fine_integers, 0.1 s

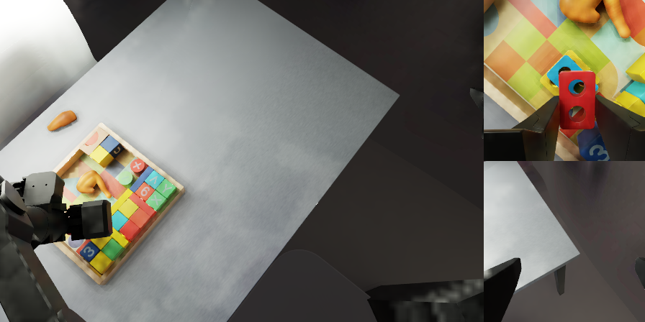R 356 -253 285, 76 -2 -65, -1 -100 2, 86. L 444 444 56, 20 -5 -98, -22 -98 1, 24. Camera 222 191 733, 32 -12 -94, -34 -94 0
35593,-25334,28528,28348,5,13098,8600,44374,44376,5599,30771,-3434,3139,2357

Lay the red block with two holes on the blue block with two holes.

35593,-25334,28528,28344,12,13115,8600,45208,44160,4422,30762,-3343,3134,1780
